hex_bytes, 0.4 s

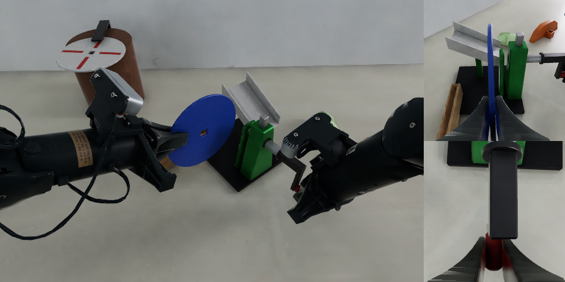R 145 399 262, -26 91 31, 77 1 64, 13. L -55 302 300, 72 39 57, 62 -1 -78, 4. Camera 451, -1 72 69, 100 1 0

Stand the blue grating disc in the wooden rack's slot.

800800800800800800FFF7F354C88C800800800FFF
